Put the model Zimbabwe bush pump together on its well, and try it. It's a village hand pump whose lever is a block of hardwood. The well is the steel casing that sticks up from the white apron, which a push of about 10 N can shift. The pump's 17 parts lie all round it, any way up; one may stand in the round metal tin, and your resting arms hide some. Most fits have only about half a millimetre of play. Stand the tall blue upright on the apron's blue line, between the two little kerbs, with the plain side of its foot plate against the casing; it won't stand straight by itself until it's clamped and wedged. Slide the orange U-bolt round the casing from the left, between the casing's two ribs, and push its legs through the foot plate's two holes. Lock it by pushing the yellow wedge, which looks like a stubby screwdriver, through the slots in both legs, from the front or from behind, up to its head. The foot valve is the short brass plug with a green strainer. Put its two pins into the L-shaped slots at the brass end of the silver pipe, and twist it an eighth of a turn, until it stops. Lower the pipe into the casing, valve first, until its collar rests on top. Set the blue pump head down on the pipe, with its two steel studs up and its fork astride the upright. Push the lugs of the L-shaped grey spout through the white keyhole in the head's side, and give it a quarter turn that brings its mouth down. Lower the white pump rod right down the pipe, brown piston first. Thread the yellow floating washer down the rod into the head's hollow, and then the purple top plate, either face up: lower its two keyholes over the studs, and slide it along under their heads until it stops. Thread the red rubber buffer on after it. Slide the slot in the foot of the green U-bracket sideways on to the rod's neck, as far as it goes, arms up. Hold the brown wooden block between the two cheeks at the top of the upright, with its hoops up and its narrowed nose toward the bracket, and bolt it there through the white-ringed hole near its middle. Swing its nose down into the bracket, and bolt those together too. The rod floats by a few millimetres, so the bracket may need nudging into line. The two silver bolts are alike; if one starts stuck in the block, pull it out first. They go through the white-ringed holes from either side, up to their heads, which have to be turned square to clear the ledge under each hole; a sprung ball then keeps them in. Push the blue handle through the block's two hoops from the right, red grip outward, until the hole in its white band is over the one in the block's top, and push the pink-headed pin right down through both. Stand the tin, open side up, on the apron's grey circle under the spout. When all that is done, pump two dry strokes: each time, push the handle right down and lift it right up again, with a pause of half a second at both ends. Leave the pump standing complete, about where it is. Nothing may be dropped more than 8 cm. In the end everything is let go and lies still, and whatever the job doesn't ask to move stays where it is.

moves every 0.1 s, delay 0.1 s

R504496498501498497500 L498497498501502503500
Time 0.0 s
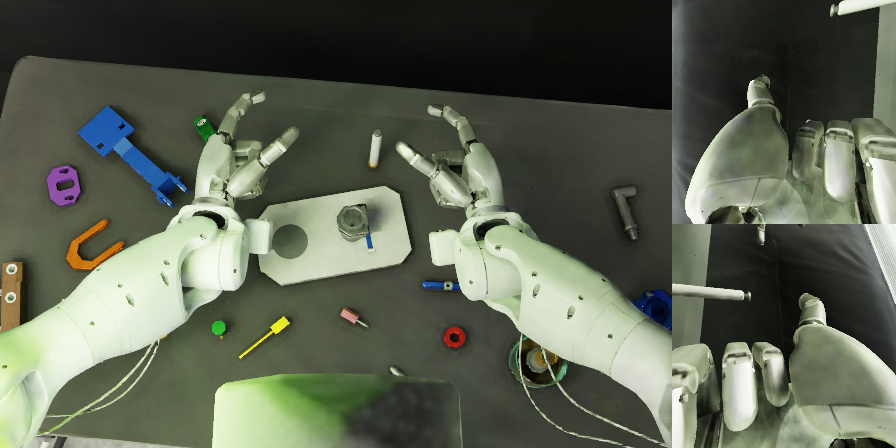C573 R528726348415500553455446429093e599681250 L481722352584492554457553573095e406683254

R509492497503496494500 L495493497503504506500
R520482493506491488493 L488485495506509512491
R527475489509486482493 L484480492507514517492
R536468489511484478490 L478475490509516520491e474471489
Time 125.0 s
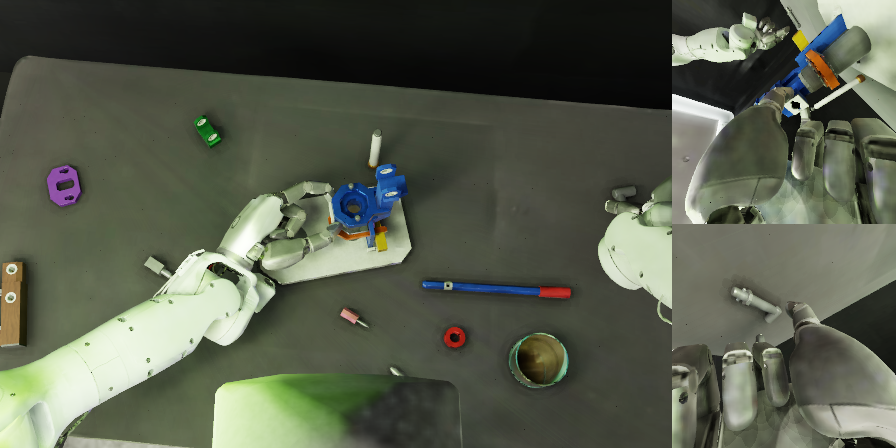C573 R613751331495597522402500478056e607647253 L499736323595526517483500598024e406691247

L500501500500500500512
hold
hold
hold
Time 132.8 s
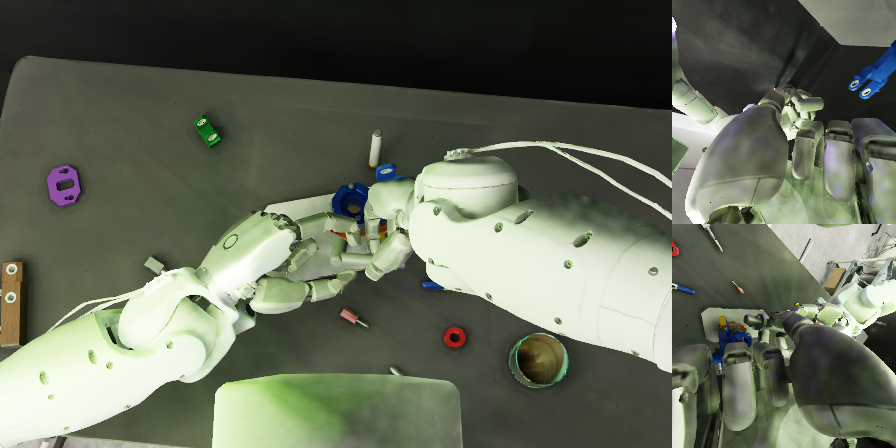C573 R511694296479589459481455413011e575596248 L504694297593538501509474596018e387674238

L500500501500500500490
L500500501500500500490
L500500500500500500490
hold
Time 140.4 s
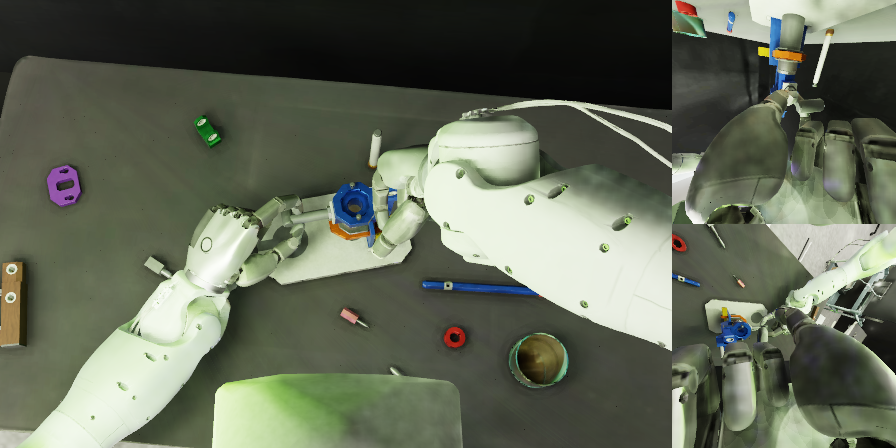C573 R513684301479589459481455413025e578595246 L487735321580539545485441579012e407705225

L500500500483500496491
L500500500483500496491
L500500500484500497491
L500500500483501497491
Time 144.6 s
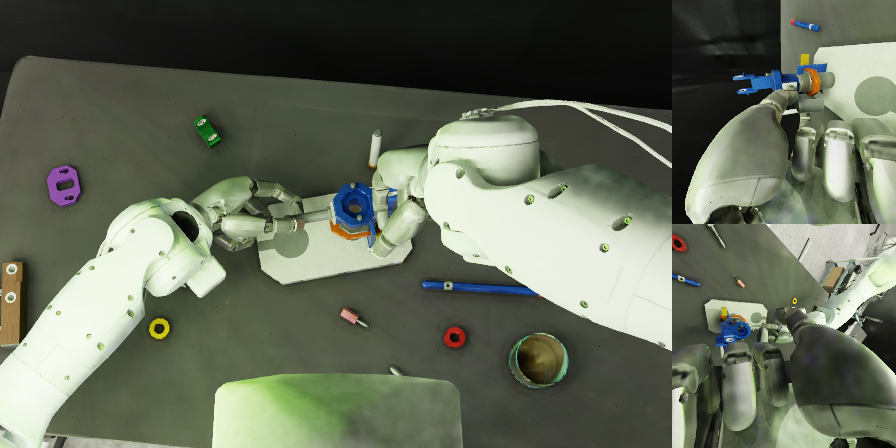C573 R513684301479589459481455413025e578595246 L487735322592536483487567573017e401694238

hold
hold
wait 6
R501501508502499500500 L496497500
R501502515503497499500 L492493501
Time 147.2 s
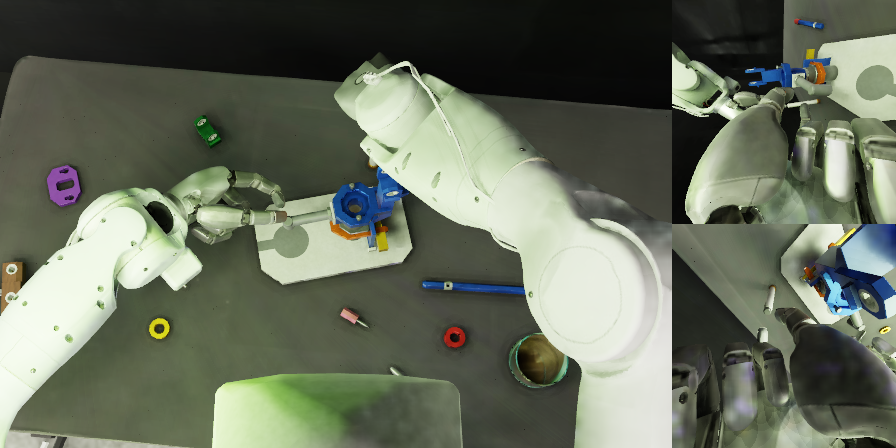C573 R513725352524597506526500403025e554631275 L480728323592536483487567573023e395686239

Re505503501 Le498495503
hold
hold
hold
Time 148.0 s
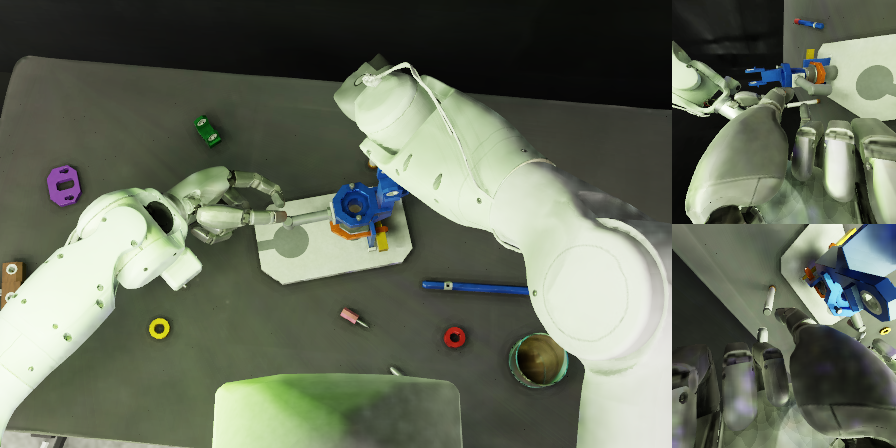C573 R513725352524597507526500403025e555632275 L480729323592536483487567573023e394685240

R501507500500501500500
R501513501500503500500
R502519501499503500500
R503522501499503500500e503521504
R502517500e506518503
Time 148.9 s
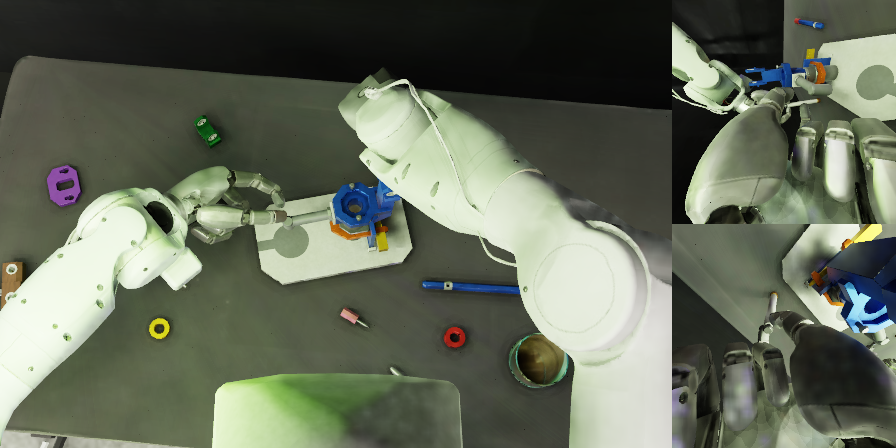C573 R515736353524597505522499402010e556640276 L480728323592536483487567573023e394685239

R500500500500500500493
R500500500500500500493
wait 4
R500493500 L496502497501500502500
R500486500 L491504493502499504500
R500473504500499501493 L481510484505499508505
R500463507499497501493 L472514478507499511505
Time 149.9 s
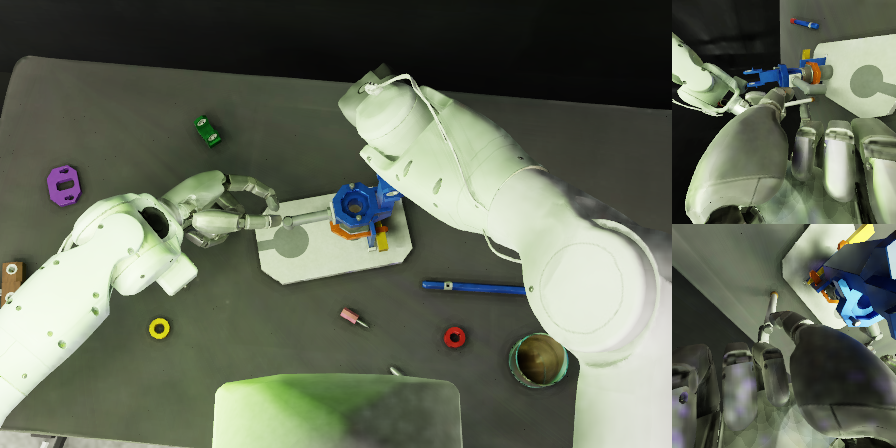C573 R515729353524597505522499403010e557637276 L476730319589543486482562576025e390682235

R499452511498495500493 L464517472508498515507
R499445514498494500493e504483496 L460520468509497517506
R498444510499493501493e506483495 L458521466510497517508
R498447505498492501493 L458520466510498517506e482469474
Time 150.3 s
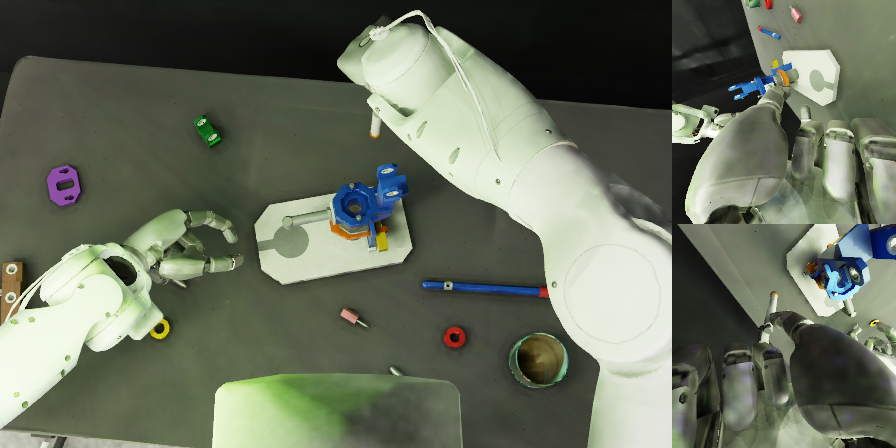C573 R514710357523597504530497405010e558629274 L461737309579561496468547582032e382674226

R496454498499491500493 L458520466509498518507
R494462491500490500493 L458519467510497518505
R494473484500490501493 L462519469509497516500
R494482479501490501493 L465517471508498514500
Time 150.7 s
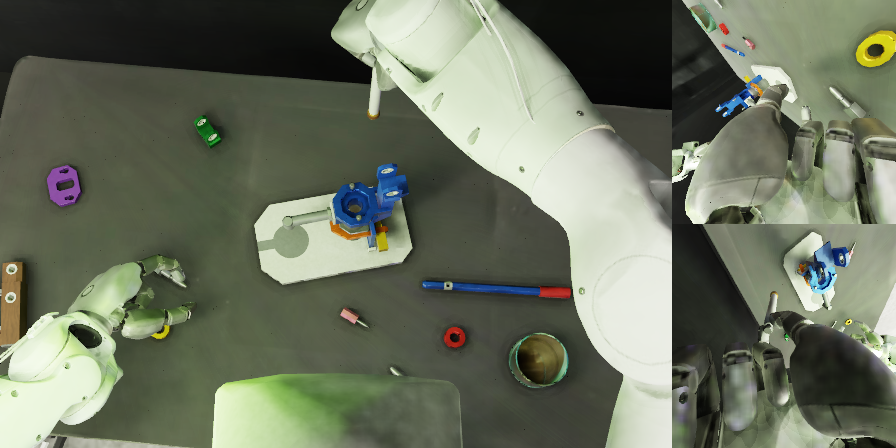C573 R512692355522597506543496410010e560620270 L443746295561579510456523587039e376662216

R494493470502490501493 L472514476506498511500
R493500463503490501493 L478511481505499509500
R494510460503490500493 L485507488503499507500
R494518458503491500493e523495492 L491505493501499504500
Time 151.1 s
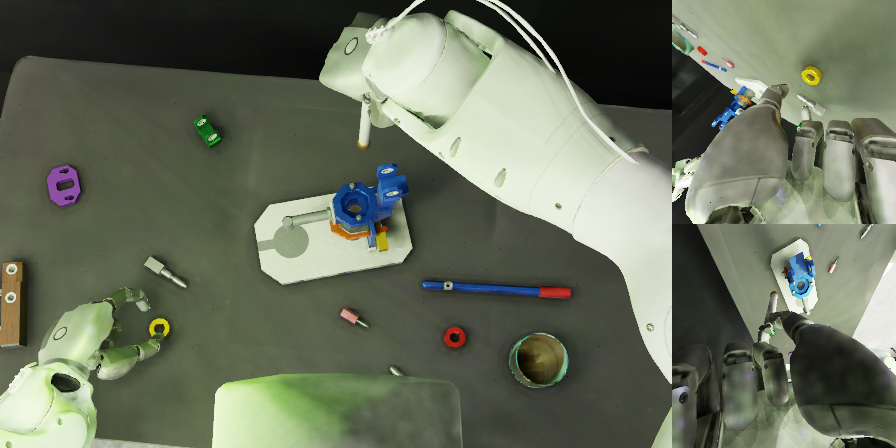C573 R508690341519597512557499418010e567612265 L431751286547586520451507587039e374657212

R496518464503493501493e519499495 L496502497
R497516472502495501493
R498511482501497500493
R499507489501498500493
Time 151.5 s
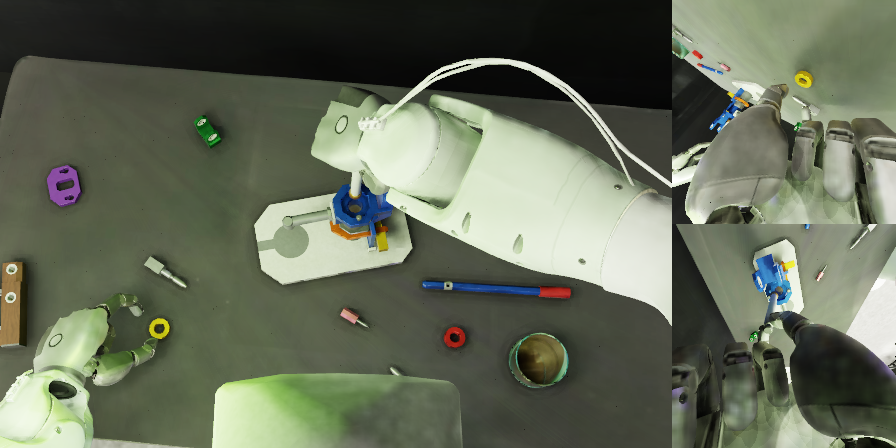C573 R506698326518597517565502424010e574611262 L429752285545587521451505587039e374656211

R500503495
hold
hold
hold
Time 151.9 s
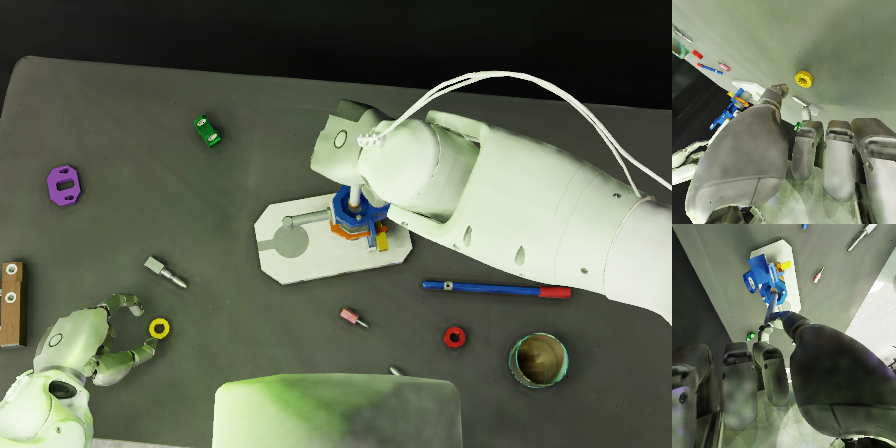C573 R506699324517597518566502425010e574611262 L429752285545587521451505587039e374656211

R500501501
R500503501
R500504501
R500503501
R500503500
R500503500
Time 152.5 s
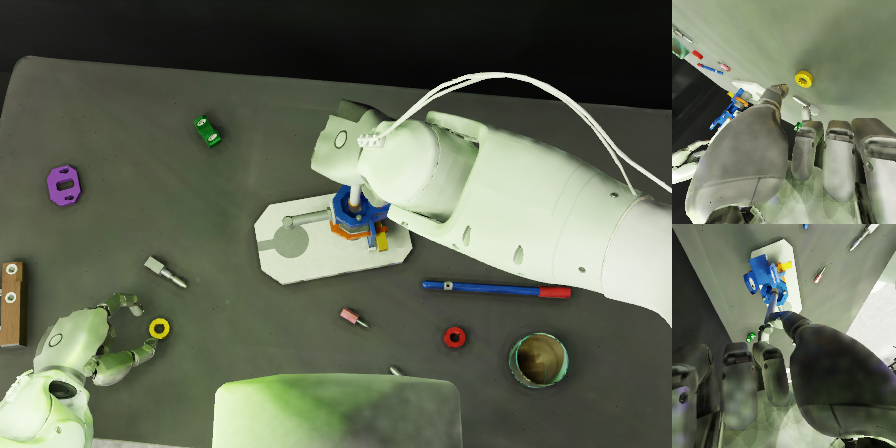C573 R506700325517597518566502425010e574611262 L429752285545587521451505587039e374656211

R500503500
R500504500
R500504500
R500504500
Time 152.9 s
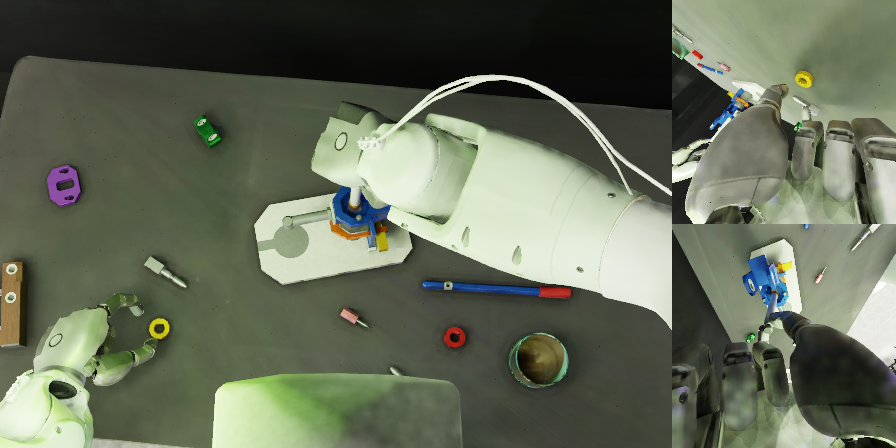C573 R506702325517597518566502425010e574612263 L429752285545587521451505587039e374656211

R500502500
R500502500
R500503500
R500503500
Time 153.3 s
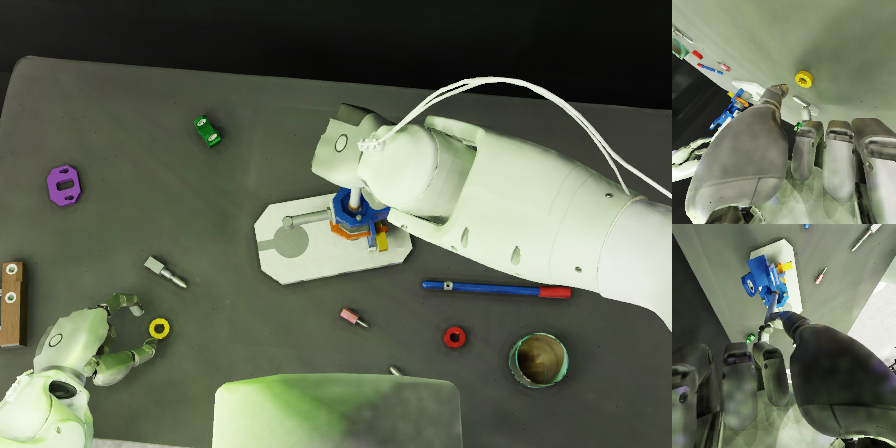C573 R506703325517597518566502425010e574612263 L429752285545587521451505587040e374656211

R500503500
R500503500
R500503500
R500504500
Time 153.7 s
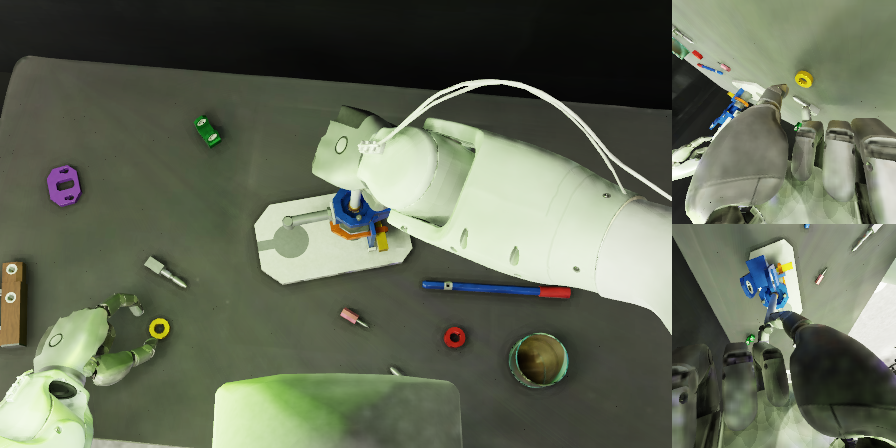C573 R506704325517597518566502425010e574613264 L429752285545587521451505587040e374656211

R500504500
R499503500
R499503500
R500503500
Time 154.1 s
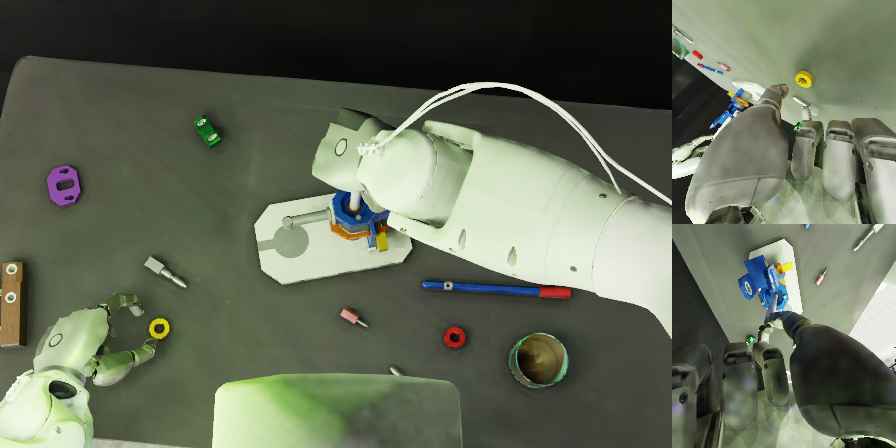C573 R506705325517597518566502425010e574614264 L429752285545587521451505587040e374656211

R500503500
R500504500
R500504500
R500503500
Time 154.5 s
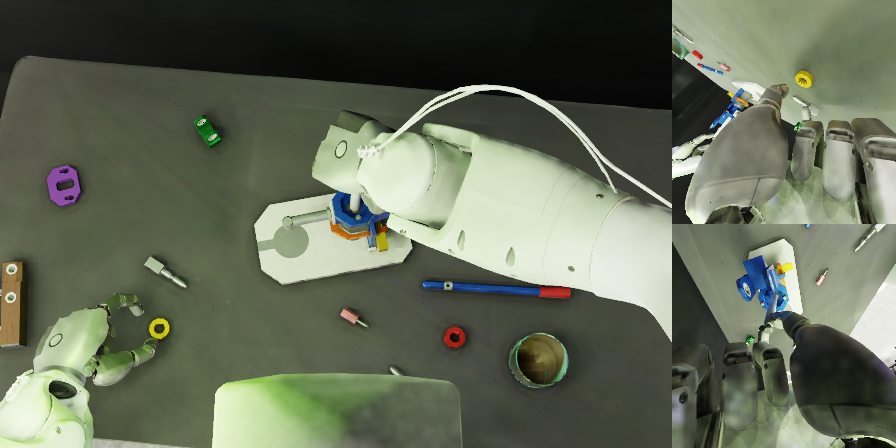C573 R506706325517597518566502425010e573614265 L429752285545587521451505587040e374656211

R500502501
R500503501
R500503500
R500503500
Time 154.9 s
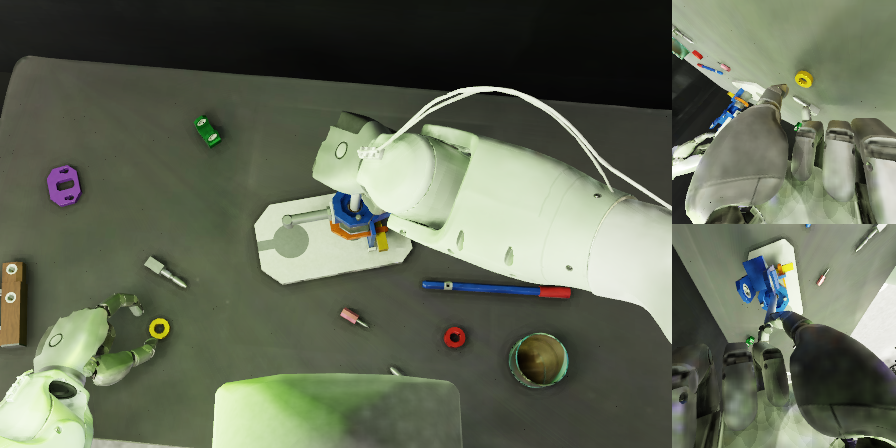C573 R506707325517597518566502425010e573615265 L429752285545587521451505587040e374656211

R499504500
R499504500
R500503500
R500503500
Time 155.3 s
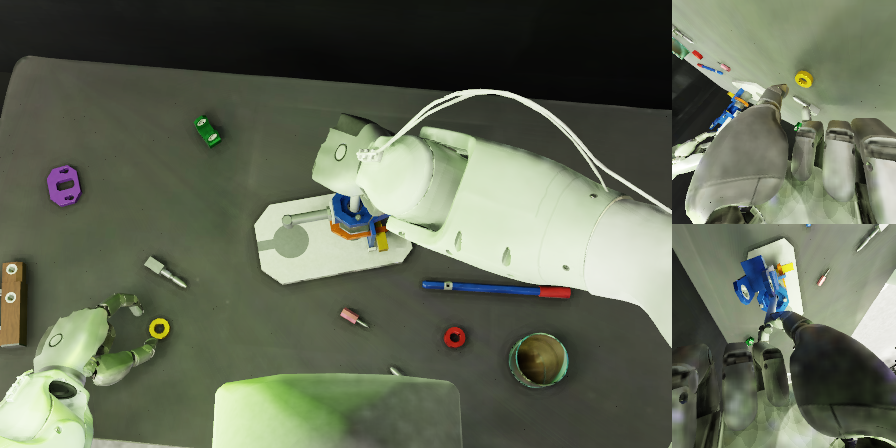C573 R506709325517597518566502425010e573616265 L429752285545587521451505587040e374656211

R500504500
R500504500
R500504500
R500502500
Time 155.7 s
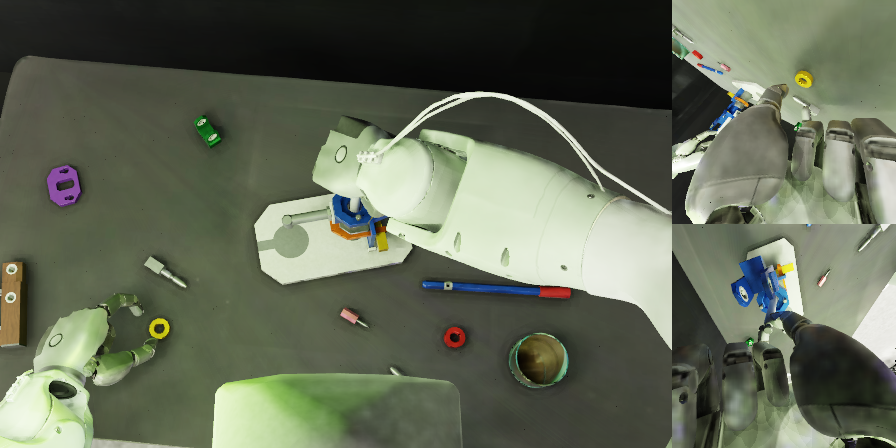C573 R506710325517597518566502425010e573616266 L429752285545587521451505587040e374656211

hold
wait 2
R500503500501500498493
R500507500501500497493
R500508501
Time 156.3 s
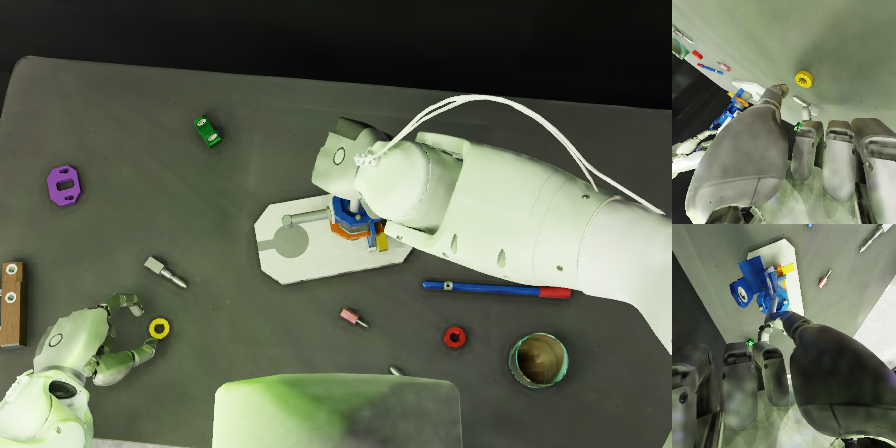C573 R506711325519596519566502425010e572617266 L429752285545587521451505587040e374656211

R500509501
R500509500
R500508500
R500508500
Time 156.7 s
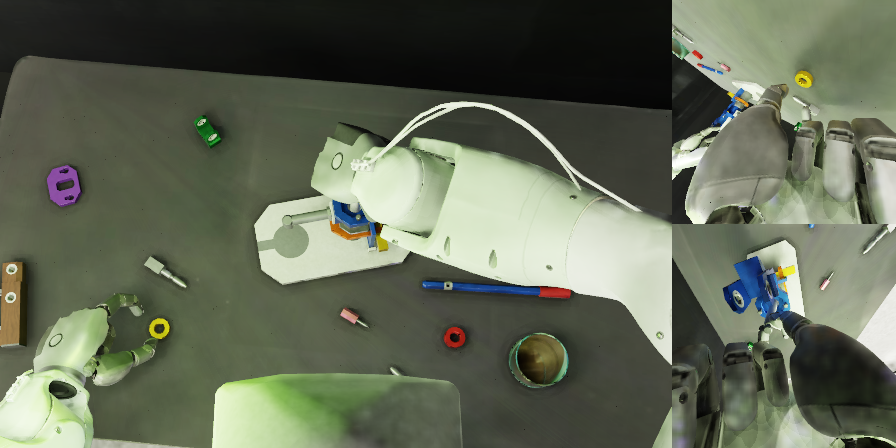C573 R506715325520596519566501425010e571618268 L429752285545587521451505587040e374656211

R500509500
R500509500
R500508500
R500508500
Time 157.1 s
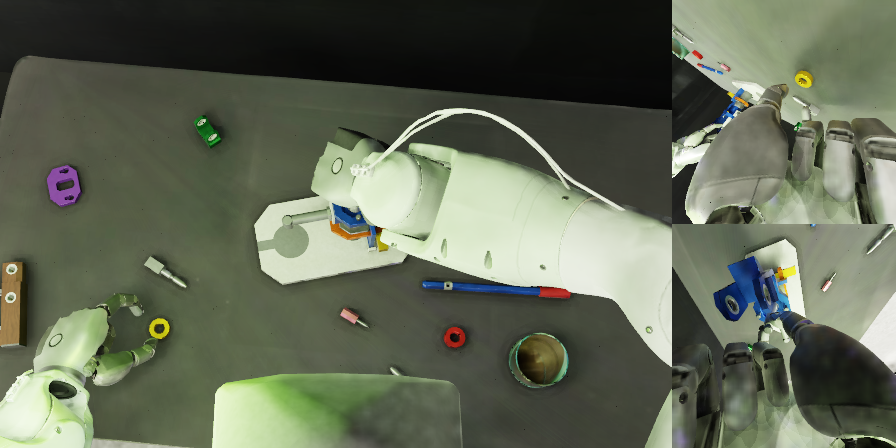C573 R506719325520596519566501425010e570620269 L429752285545587521451505587040e374656211

R500509500
R500509500
R500508500
R500506500
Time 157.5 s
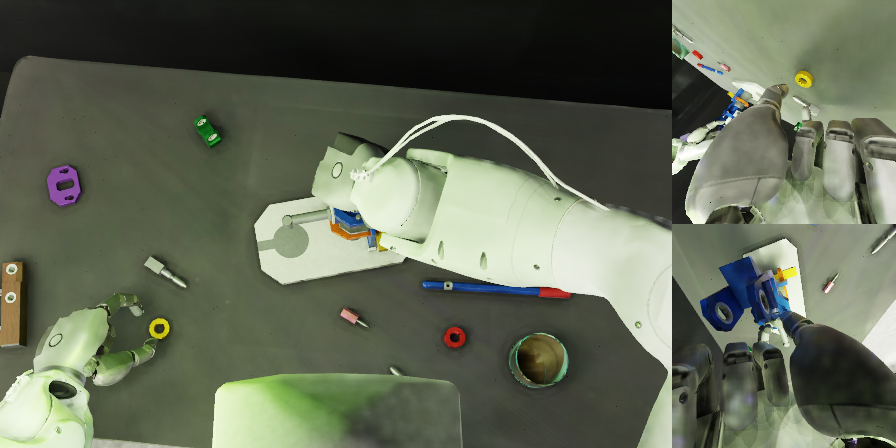C573 R506722325520596519566501425010e569622270 L429752285545587521451505587040e374656211

R500503500
R500502500
R500503500
R500503500
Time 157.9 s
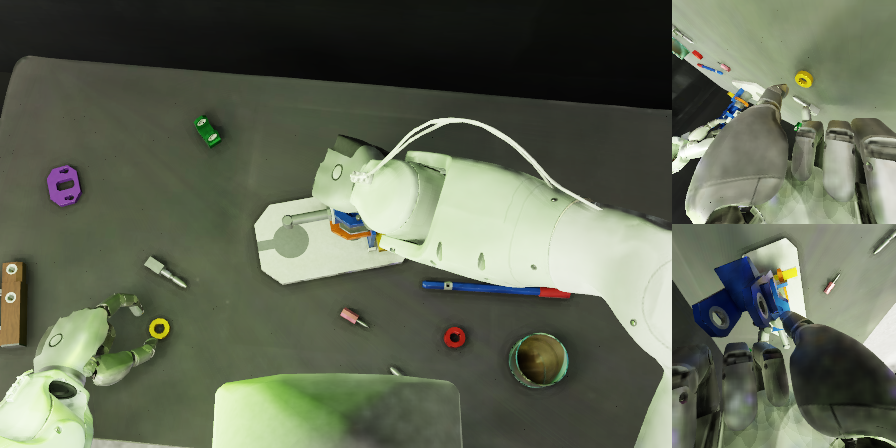C573 R506724325520596519566501425010e569623270 L429752285545587521451505587040e374656211

R500503500
R500502500
R501501499
hold
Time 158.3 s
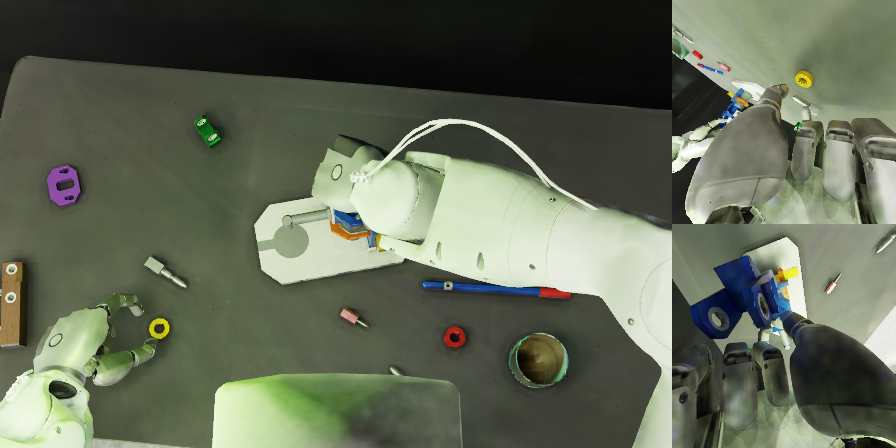C573 R506724325520596519566502425010e569624270 L429752285545587521451505587040e374656211

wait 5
R501501499500500500518
R501501499500500500518
R500501499500500500512
hold
hold
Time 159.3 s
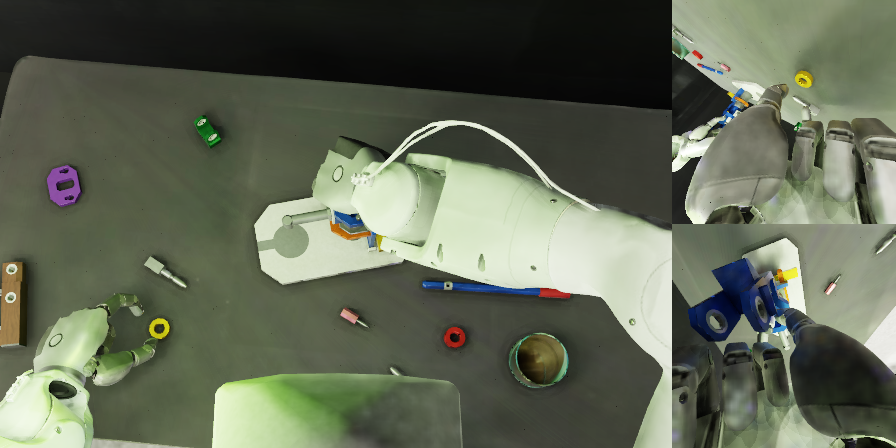C573 R506724325520596519566502425023e569623270 L429752285545587521451505587040e374657211

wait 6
R499494499 L502505500500501500500
R498487497 L503510501500502500500
R496481495 L506516502501504500500
R495478494 L507520502501505500500
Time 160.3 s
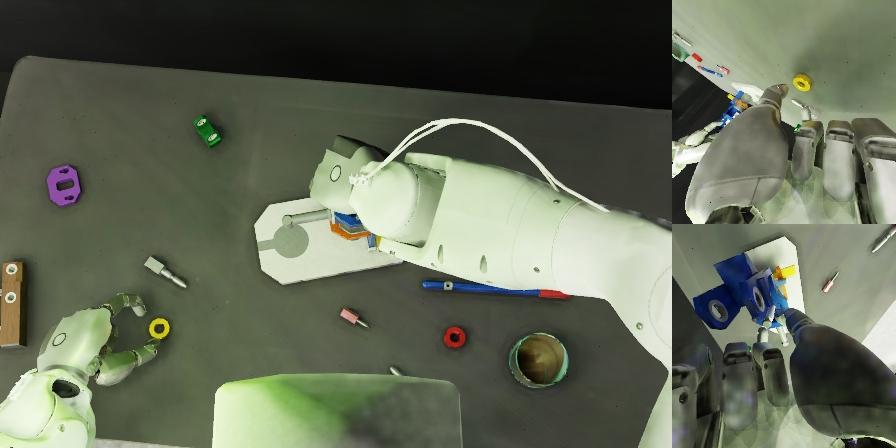C573 R505721324519596520566502425023e569622269 L430755285545587520453504588040e375659212

R494489490 L507514502
R493500485 L505509501
R499511476499501500509 L502504500
R505519470499501500509
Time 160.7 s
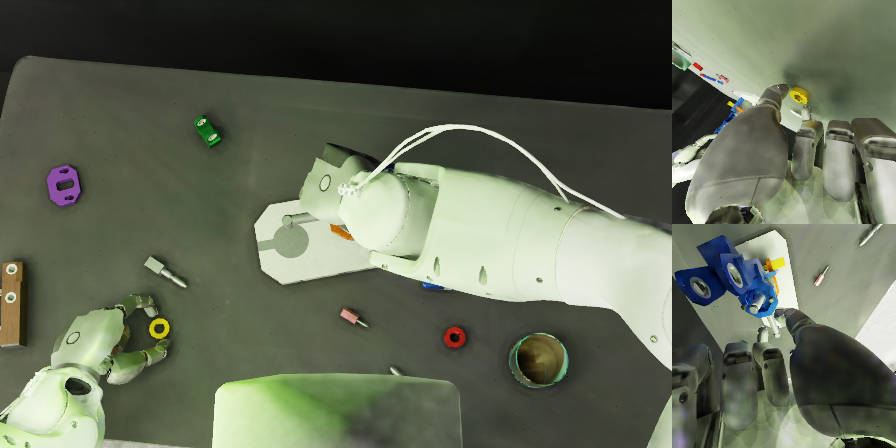C573 R502718318519596519566502425025e570619268 L432760286546587519456504590040e376664214

R516525466499501500510
R525529464499501500507
R533529467499501500508
R537529470499501500506
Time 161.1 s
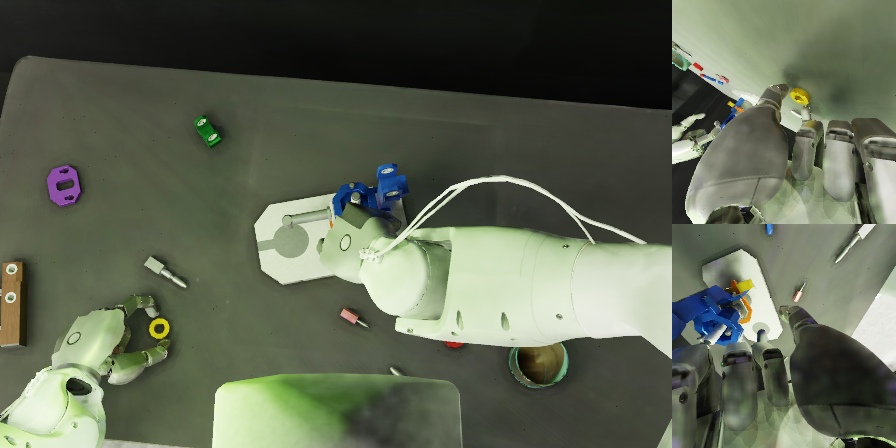C573 R510729303520596518565501424038e575621268 L432761286546587519456504590040e376664214

R540528473499501500506
R542528474
R542527476
R542525478499501500500
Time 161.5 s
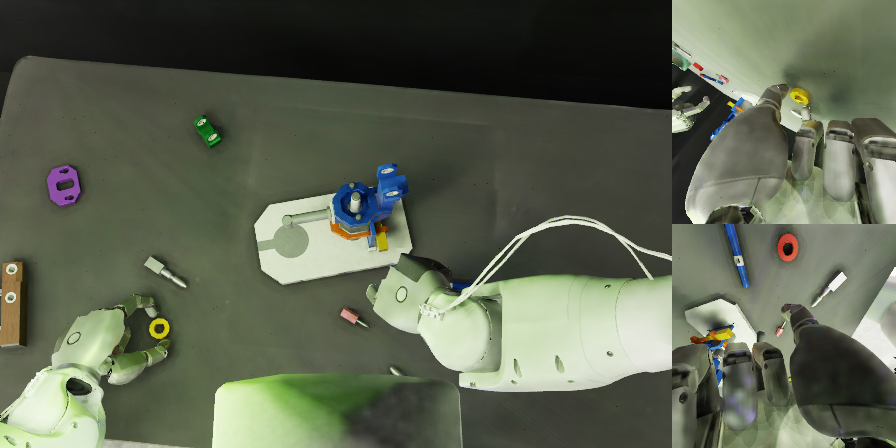C573 R529743289520597517565500424044e585626265 L432761286546587519456504590040e376664214

R535520483
R529516488e522512491
R520511492e520511491
R512507495
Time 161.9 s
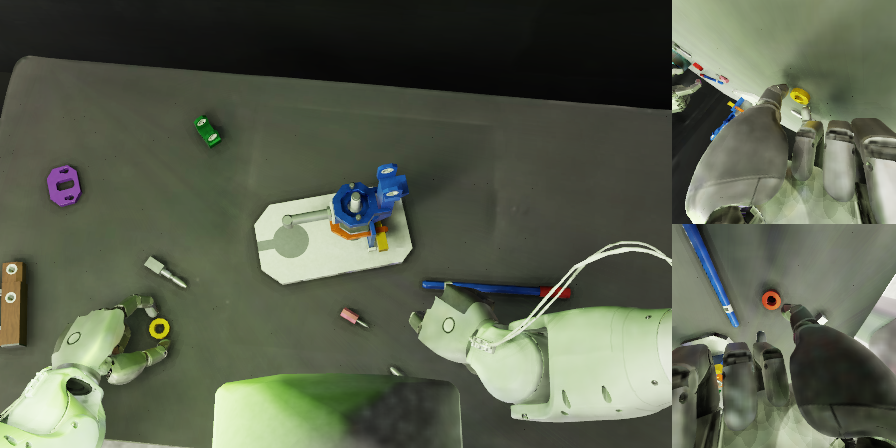C573 R541750283520597516564500423044e592630262 L432760286546587519456504590040e376664214

R506503498
hold
hold
hold
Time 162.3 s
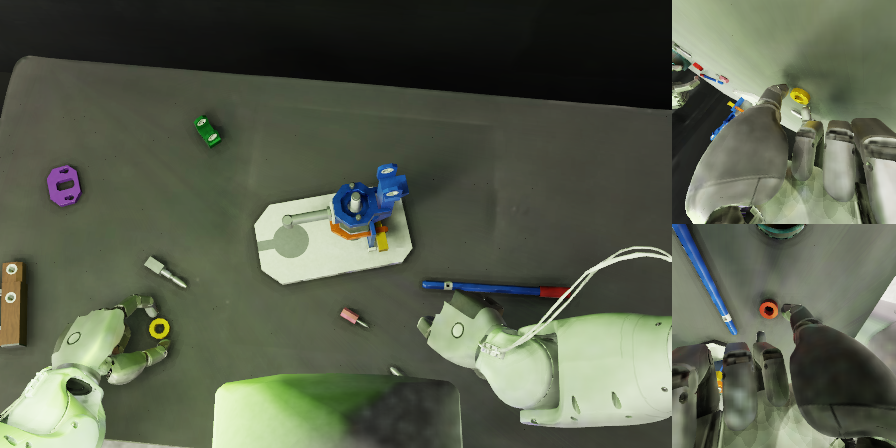C573 R543751282520597516564500423044e594632261 L432760286546587519456504590040e376664214

L500502501500500500496
L500503501
L501502500
L501502500
L501503500
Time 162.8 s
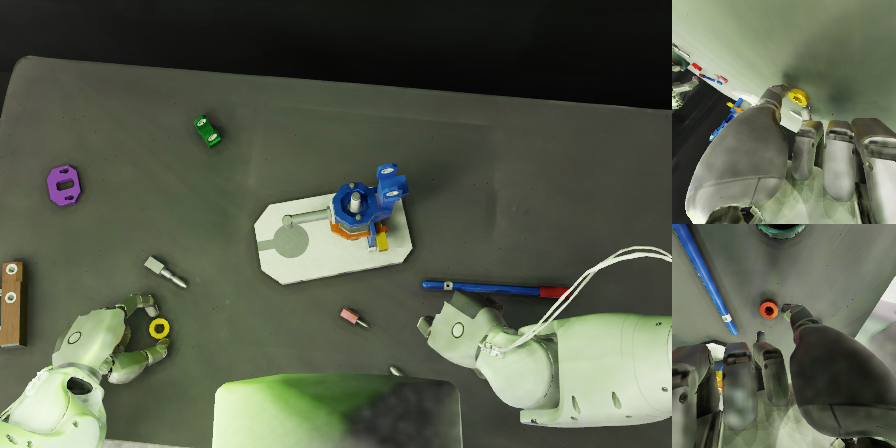C573 R543751282520597516564500423044e595632261 L432761286546587519456504590038e376665214

L501502500
L501502500
L500500500
L500500500
